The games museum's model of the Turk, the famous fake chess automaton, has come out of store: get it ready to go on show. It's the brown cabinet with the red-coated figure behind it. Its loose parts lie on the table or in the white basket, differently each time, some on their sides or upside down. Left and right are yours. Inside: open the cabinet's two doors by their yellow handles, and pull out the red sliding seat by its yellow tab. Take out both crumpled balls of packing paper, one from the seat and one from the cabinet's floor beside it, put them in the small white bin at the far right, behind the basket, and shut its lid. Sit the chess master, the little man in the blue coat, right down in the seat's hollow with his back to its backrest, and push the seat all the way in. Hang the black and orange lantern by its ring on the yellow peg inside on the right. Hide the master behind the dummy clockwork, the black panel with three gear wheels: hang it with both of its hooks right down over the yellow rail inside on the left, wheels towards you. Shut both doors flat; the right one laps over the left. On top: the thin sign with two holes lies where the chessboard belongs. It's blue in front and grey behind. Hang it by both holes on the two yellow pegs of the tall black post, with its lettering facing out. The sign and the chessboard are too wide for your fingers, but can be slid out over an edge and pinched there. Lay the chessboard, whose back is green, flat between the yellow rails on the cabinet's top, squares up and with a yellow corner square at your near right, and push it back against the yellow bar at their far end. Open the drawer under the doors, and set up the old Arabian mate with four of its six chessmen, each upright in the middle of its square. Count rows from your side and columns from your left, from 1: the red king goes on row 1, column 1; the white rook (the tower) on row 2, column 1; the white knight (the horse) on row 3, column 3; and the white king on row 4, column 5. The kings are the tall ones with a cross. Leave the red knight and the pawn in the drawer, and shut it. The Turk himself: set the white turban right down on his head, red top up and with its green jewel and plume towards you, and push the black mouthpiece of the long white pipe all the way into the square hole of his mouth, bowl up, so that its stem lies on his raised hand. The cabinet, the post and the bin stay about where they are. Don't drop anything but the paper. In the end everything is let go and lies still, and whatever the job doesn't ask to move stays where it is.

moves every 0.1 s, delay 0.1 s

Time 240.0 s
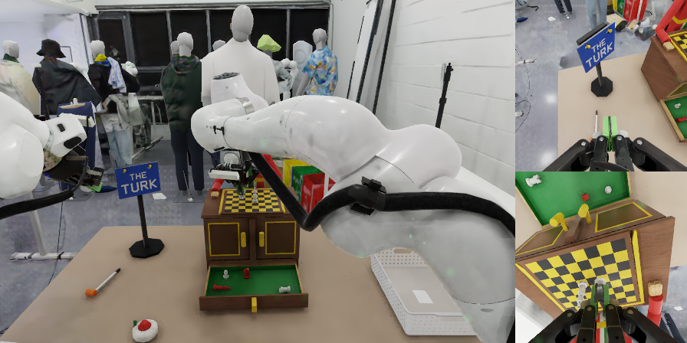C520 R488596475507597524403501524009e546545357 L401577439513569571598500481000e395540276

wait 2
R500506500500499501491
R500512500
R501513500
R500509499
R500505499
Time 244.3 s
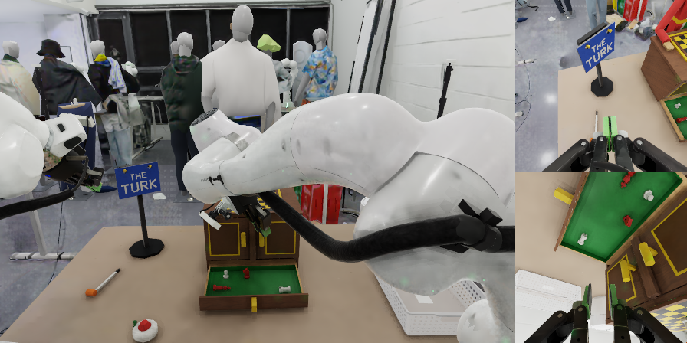C520 R505612439537591519449502586027e547537329 L401577439513569571598500481000e395540276

R512544484505528500500
R502549494505528501500
R500545503504519500500
R503537504502511500500
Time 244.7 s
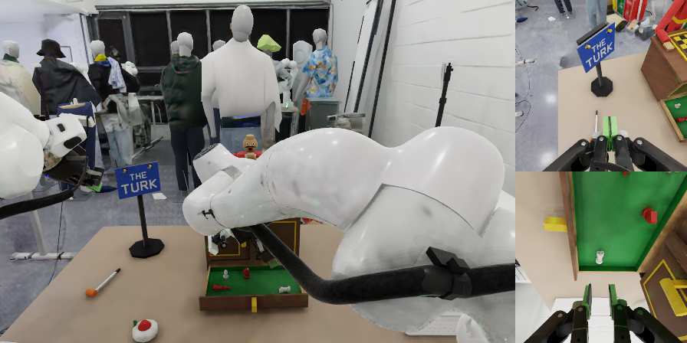C520 R510631433543590510487496599027e540542326 L401577439513569571598500481000e395540276

R502523502502507501500
R503518502501505501500
R501510502
R500504500
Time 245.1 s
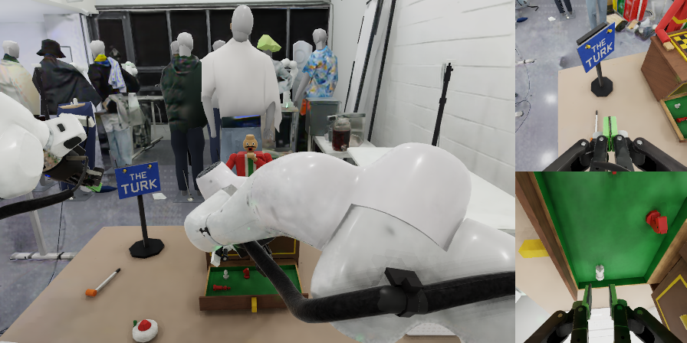C520 R511641435544589507497494600027e536547328 L401577439513569571598500481000e395540276

hold
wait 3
R507513500
R514526501
R512523502
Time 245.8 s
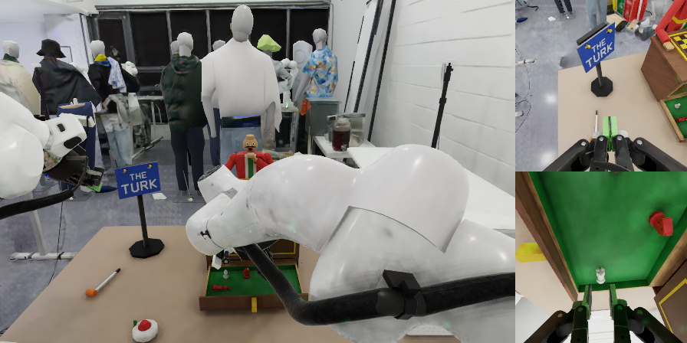C520 R513644434544590507497494600027e535548328 L401577439513569571598500481000e395540276

R506514503
R502508501
R505511501
R505511503
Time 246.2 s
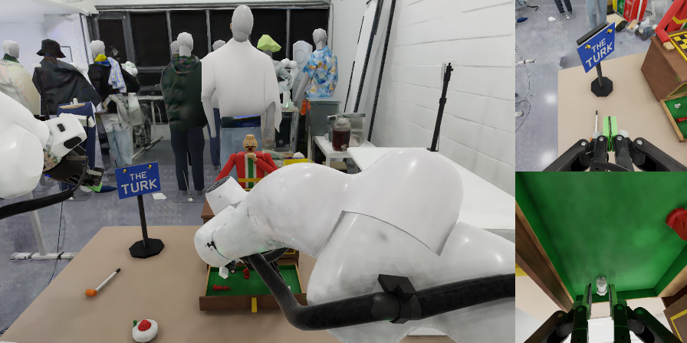C520 R516650435544590507497494600027e534549328 L401577439513569571598500481000e395540276

R501506502
R500502501
R499501501500500500473
R499501501500500500473
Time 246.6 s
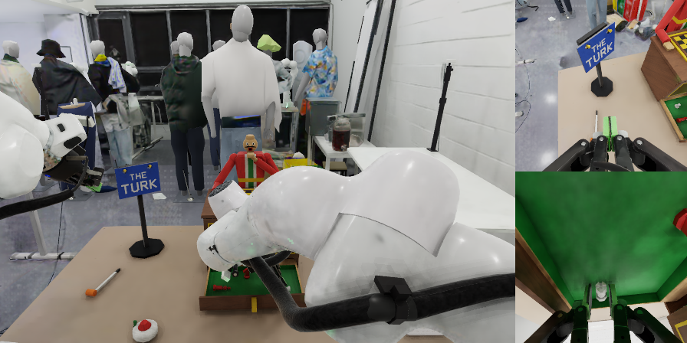C520 R517652435544590507497494600025e534549328 L401577439513569571598500481000e395540276

R499500501500500500476
R500501501500500500485
R500501501500500500486
R500501500500500500486
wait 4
R499496500
R499491500
R494484499
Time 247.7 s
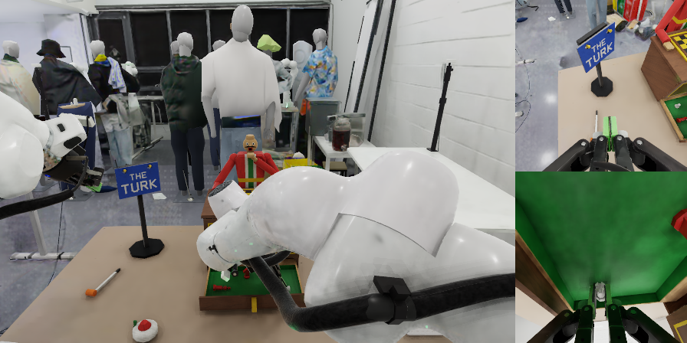C520 R516652435544590507497493600014e534549328 L401577439513569571598500481000e395540276

R491480497
R488475496
R489473497
R494481499
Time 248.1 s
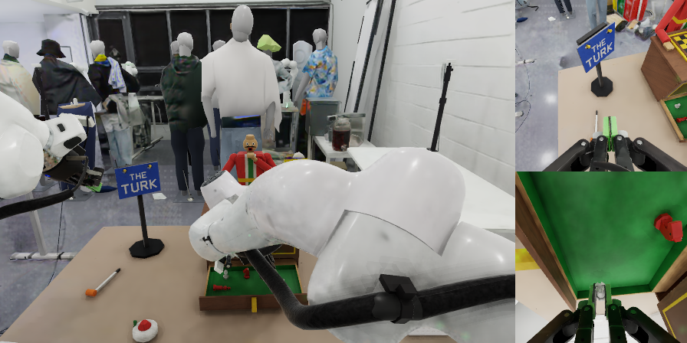C520 R512644435543590507497493600014e535548327 L401577439513569571598500481000e395540276

R500492499
R504500500
R502499501
R501498501
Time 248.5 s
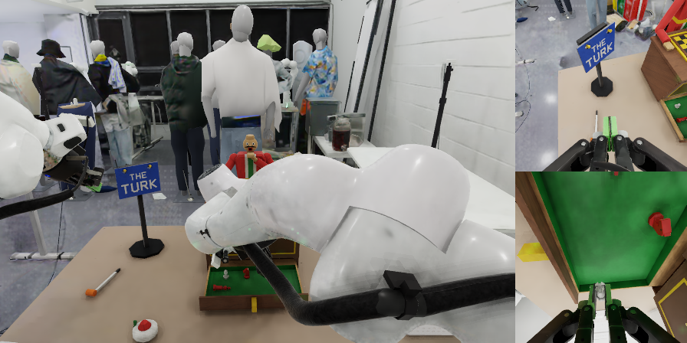C520 R511642434543590507497494600014e535548327 L401577439513569571598500481000e395540276

R501498501
hold
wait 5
R489479493507502504490
R479459488514505508490
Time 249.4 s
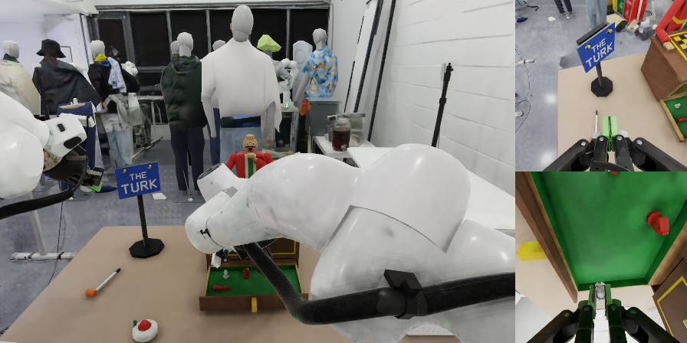C520 R510640435543590509498491600014e536547326 L401577439513569571598500481000e395540276

R473447483517506512490
R478452488518508512490
R482460506520511514490
R483464513521513516490
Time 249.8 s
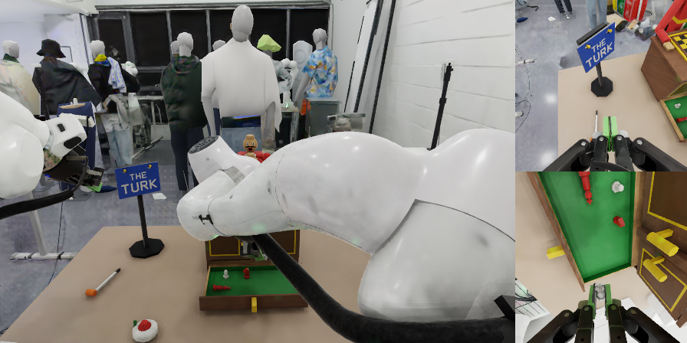C520 R500620431529592528513468594014e544541313 L401577439513569571598500481000e395540276

R488472525521514518490
R491477530521514519490
R492479532519514520490
R491478530518514522490
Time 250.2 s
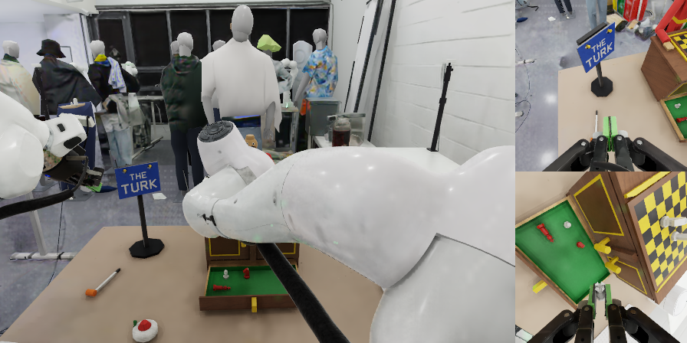C520 R494607442513585550543449574014e544543305 L401577439513569571598500481000e395540276

R489476528516514524490
R490475527516513525490
R489475525514512525490
R488475524514511526490
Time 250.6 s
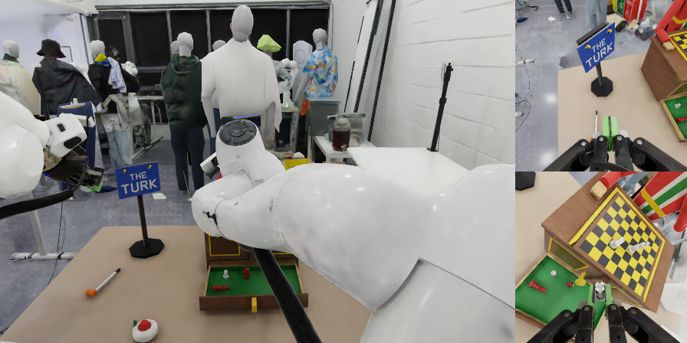C520 R490597453497573568575456550014e541546303 L401577439513569571598500481000e395540276

R484480524513509526490
R483484526514508527490e494500517
R479494528513506527490e495495529
R476500529513503527490
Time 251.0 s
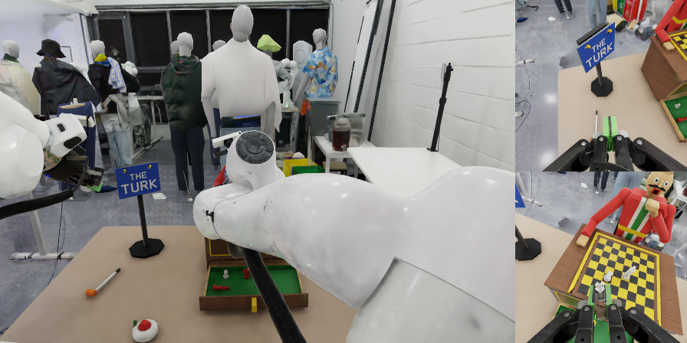C520 R482588464480551584594486531014e539547309 L401577439513569571598500481000e395540276

R484511520508501517490
R493519511504501506490
R496517501
R496511500502500502490
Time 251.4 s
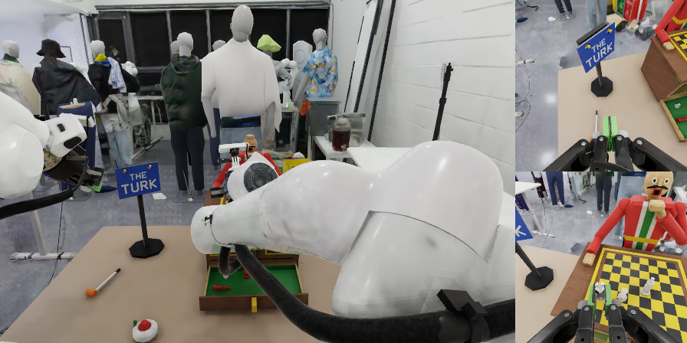C520 R478593470474542587596499529014e538545319 L401577439513569571598500481000e395540276

R500505503
R502501503
hold
hold
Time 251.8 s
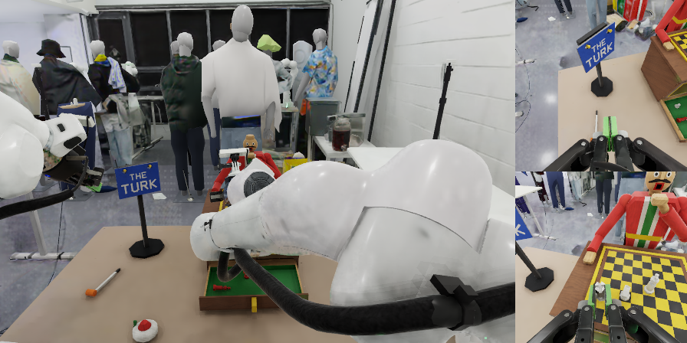C520 R478595470473540588596500529014e538545322 L401577439513569571598500481000e395540276

hold
hold
hold
hold
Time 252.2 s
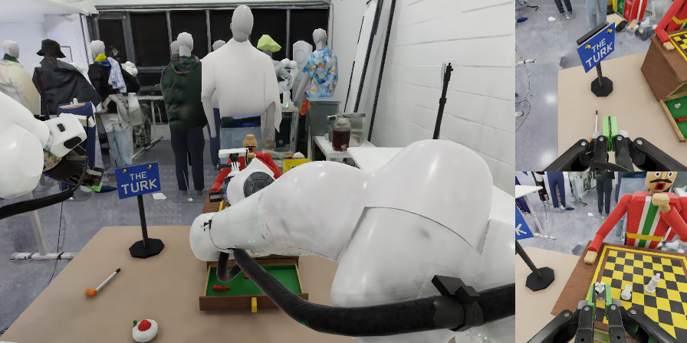C520 R478595470473540588596500529014e538545322 L401577439513569571598500481000e395540276

hold
R500505501
R500511501
R500513501
R500509500
R499506499
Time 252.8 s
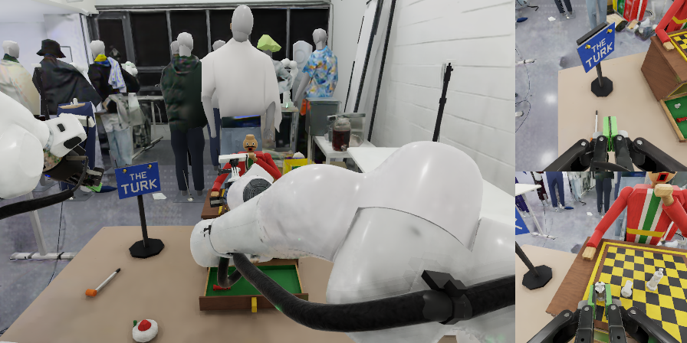C520 R478600470474540588596499529014e537545323 L401577439513569571598500481000e395540276

R499505499
R500503500
hold
R500500499499500500514
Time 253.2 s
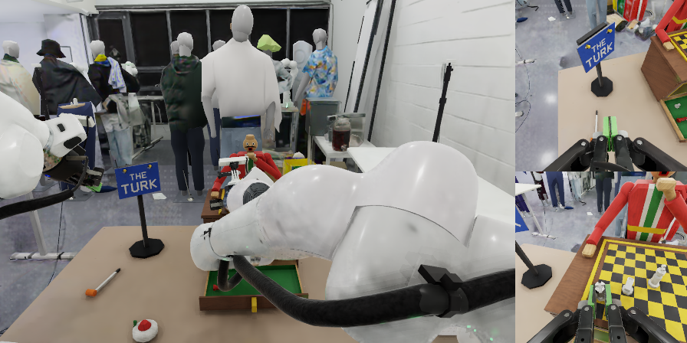C520 R478601470474540588596499529014e537545324 L401577439513569571598500481000e395540276

R499500499499500500511
R499500499500500500511
hold
hold
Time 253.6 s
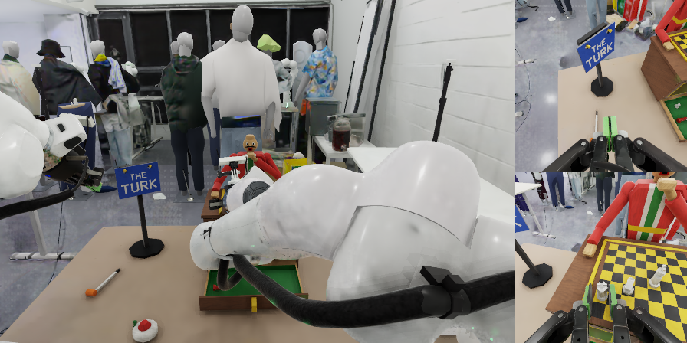C520 R478601470474540588596500529025e537545324 L401577439513569571598500481000e395540276

hold
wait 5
R503496491
R505492483
R505494483
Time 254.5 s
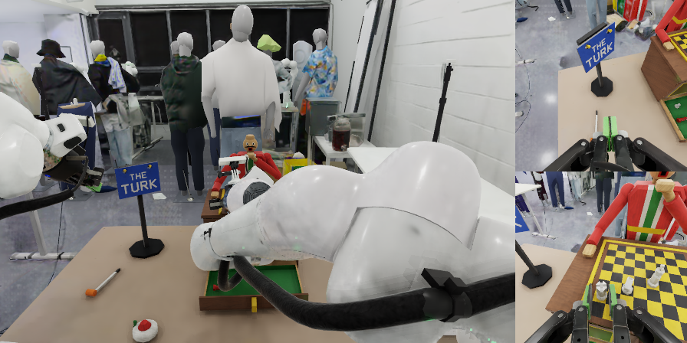C520 R479599468474540588596499529025e538545322 L401577439513569571598500481000e395540276

R504496486
R506495491
R505494488
R503497487
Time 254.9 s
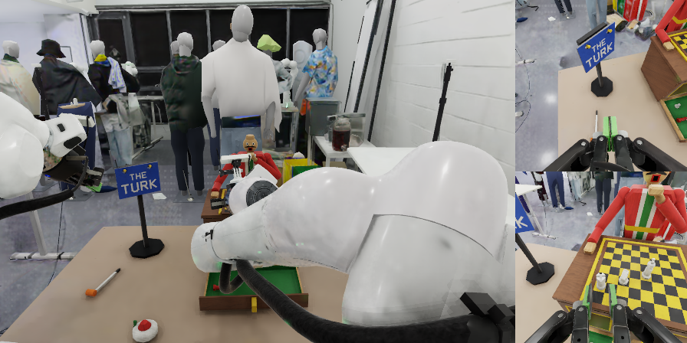C520 R480597464474540588596500529025e539544317 L401577439513569571598500481000e395540276

R505498492
R504497494
R503497493
R503498492
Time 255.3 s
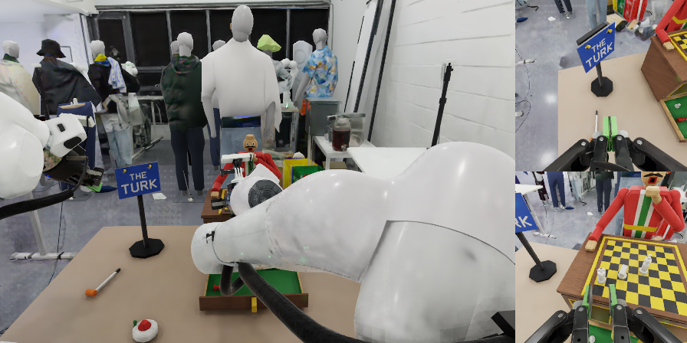C520 R481596460474540588596500529025e541543313 L401577439513569571598500481000e395540276

R503499494
R502499496
R501500498
hold
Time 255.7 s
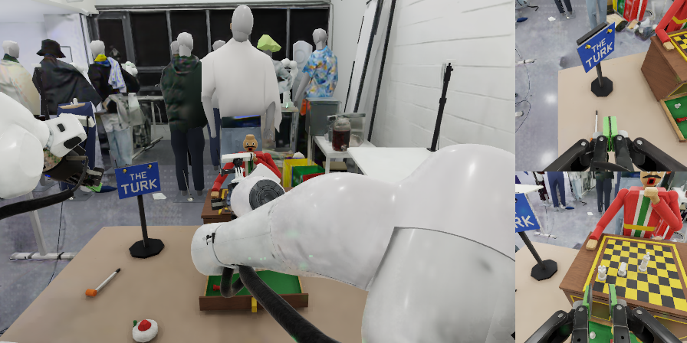C520 R481595458474540588596500529025e541544310 L401577439513569571598500481000e395540276

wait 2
R498502496490505509500
R494504493480510518500
R489504489476512520500
R493510489477513519500
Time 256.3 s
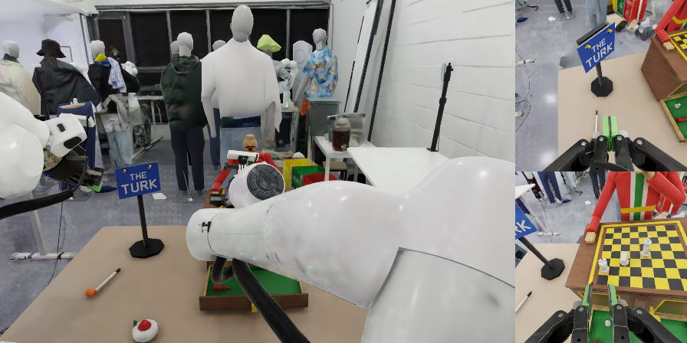C520 R479596456474552581596521518025e540546306 L401577439513569571598500481000e395540276

R498517490478515517500
R495517488478515517500
R494520486477516516500
R495522487477517516500
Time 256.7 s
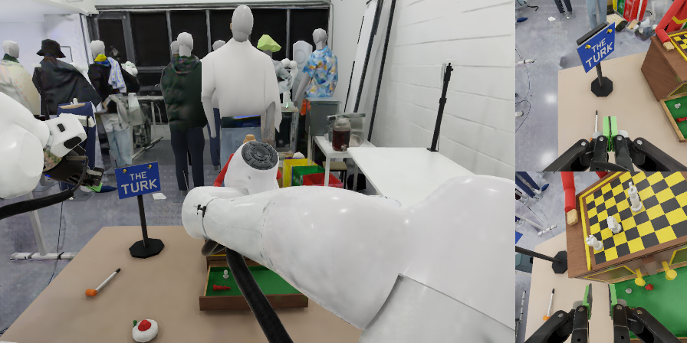C520 R477604451474570566587547485025e539549303 L401577439513569571598500481000e395540276

R497522488477518514500
R496523488477518514500
R496525487477519513500
R496526488477519511500
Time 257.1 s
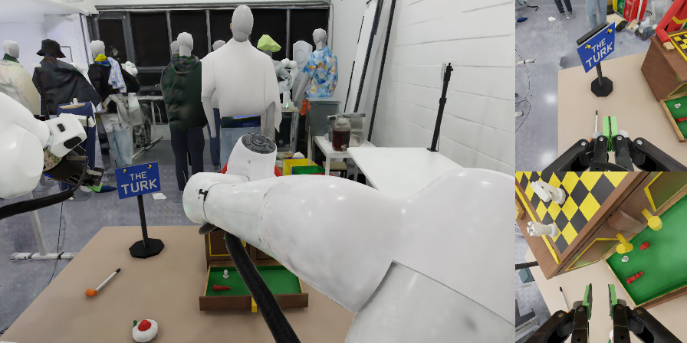C520 R476615444472585544562551440025e538548307 L401577439513569571598500481000e395540276

R497526487477520509500
R496525487477521509500
R496525483477521508500
R496524481476521508500
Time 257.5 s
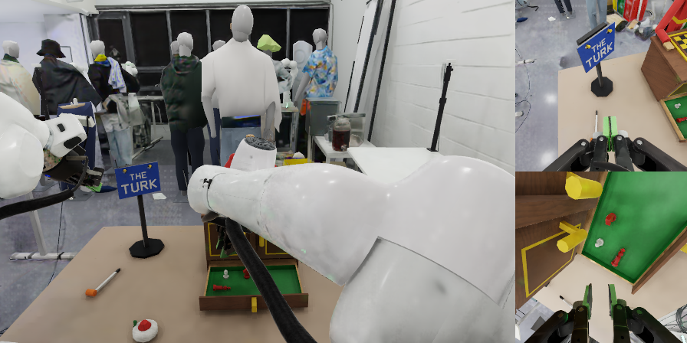C520 R476625439471592525536535413025e537547313 L401577439513569571598500481000e395540276

R495521477476521506500
R495520476476521504500
R494520498485513501500
R496521522495505500500
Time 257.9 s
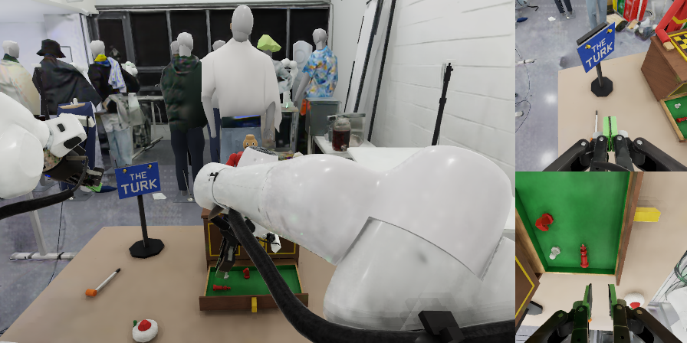C520 R474634430468595502506504400025e537546319 L401577439513569571598500481000e395540276

R498518529498502501500
R497513518498501501500
R496503506
R497500501
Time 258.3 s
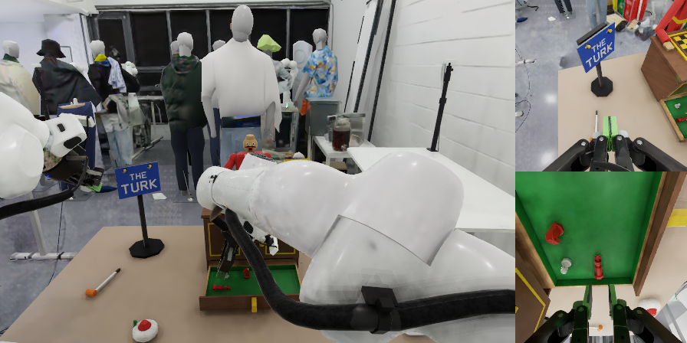C520 R474641438468595500502501400025e533550328 L401577439513569571598500481000e395540276

hold
hold
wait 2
R500515501
R500530501
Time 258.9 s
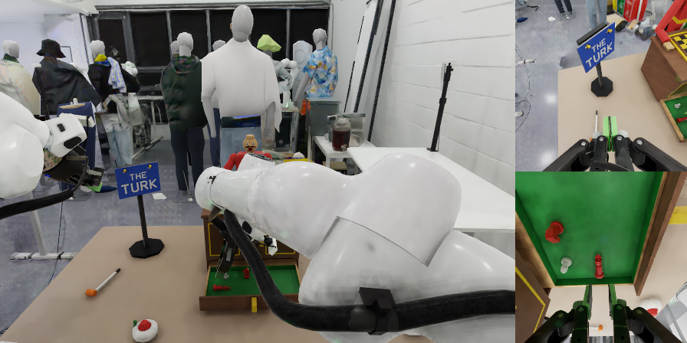C520 R473641438468595500502500400025e532551328 L401577439513569571598500481000e395540276

R500533503
R499521503
R498509501
R499505501
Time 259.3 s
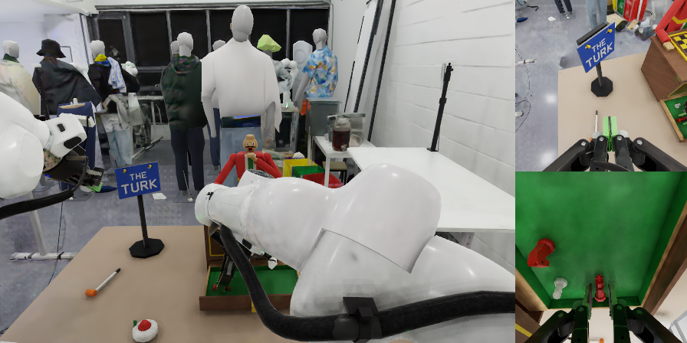C520 R473652439468595500502500400025e530554330 L401577439513569571598500481000e395540276

R500504501
R499501500501499500475
R499500500500499500475
R500500500500500500477
